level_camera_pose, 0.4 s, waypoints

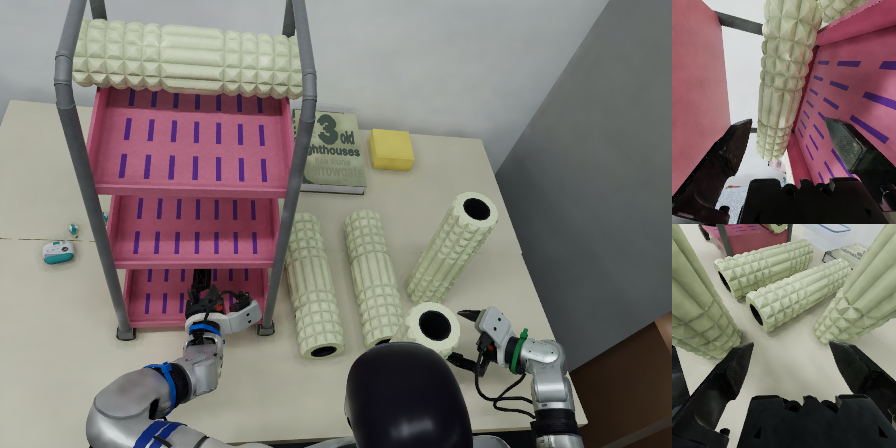R 390 887 443, -68 56 47, 50 -11 86, 81. L -64 863 504, -9 14 99, 18 98 -12, 80. Camera 989, 15 79 59, 98 -19 0
R597722361432556547550489586081 L484716376491514599518598488080

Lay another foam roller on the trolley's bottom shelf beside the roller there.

L511717354519530594554576465081
